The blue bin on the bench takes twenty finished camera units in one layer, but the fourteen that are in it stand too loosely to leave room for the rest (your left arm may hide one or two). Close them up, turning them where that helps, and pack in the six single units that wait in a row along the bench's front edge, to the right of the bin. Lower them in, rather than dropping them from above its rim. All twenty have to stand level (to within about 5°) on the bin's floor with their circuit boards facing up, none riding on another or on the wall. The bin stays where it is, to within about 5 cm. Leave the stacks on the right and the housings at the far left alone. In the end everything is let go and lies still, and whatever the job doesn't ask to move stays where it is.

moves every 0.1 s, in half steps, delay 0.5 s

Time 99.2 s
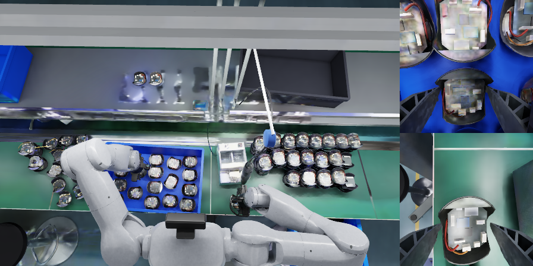C569 R541805271478597501504500600065e607699230 L416811312500600500492500400064e413670294

R469512498 L493498468
R466510497497500499490 L493498468
R469512498 L493498468
R478508498 L493500479
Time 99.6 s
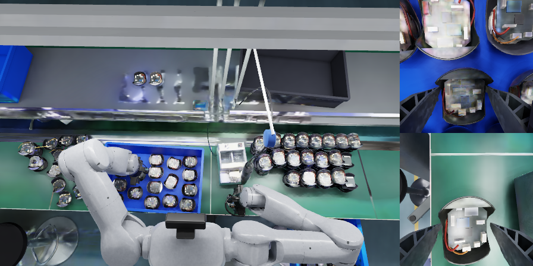C569 R537806271479598502504499600065e607705233 L415811308500600500492500400064e412669293

R485508500 L496500480
R487510501 L498500475
R487510499 L498500468
R490506498500498500516 L498500468e485498491
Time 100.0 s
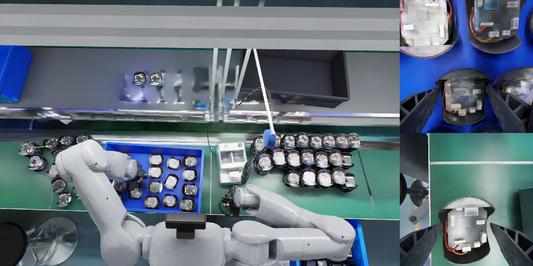C569 R532808271481598501504500600065e607712236 L414811302500600500492500400064e411669292

R497504497499498498516 L498500468
R501504497499500498512 L501500476
R506500500501500502500 L499498483
R511498500500500504500 L498498486
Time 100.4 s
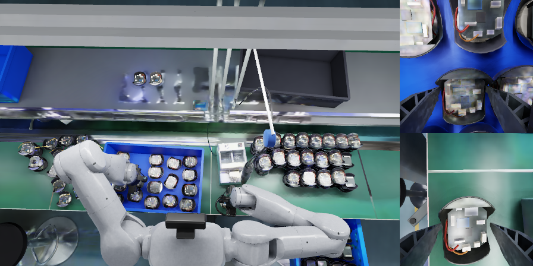C569 R529810271481598501504500600065e606717237 L414811297500600500492500400064e410668292

R523494497498502505500 L497500488
R530492499499502507500 L498500494
R536492498500500506500 L499500509
R539492499500500504500 L500500522
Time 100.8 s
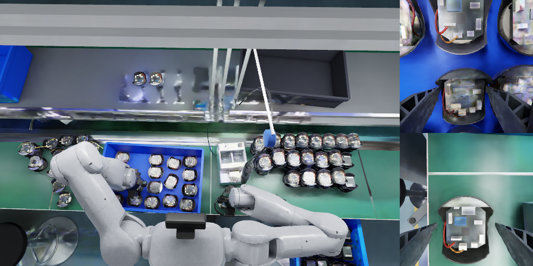C569 R528810271481598501503500600079e605717238 L414811293500600500492500400064e408668291

R538492497500502504500 L502500532
R537494500500502506500 L502502532
R536494498500502504500 L501502530
R537494496500502504500 L501502530
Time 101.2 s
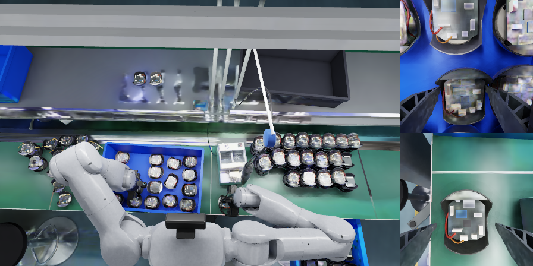C569 R531808271474597501503500600079e607711235 L414811291500600500492500400064e408668290

R535492496500500506500 L503502529
R536494498 L503502529
R536498498 L503500529
R531498496 L501500530
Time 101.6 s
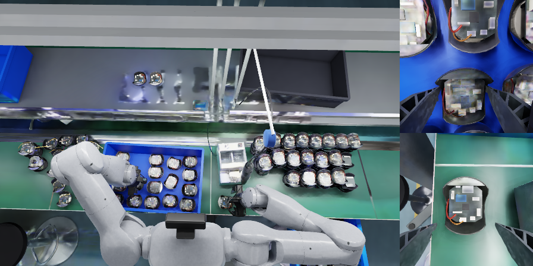C569 R536806271469595501503500600079e607701231 L414811297500600500492500400064e408668291

R531496496 L501502530
R525496498 L502502525
R528498499 L504502524
R532498498 L503502527
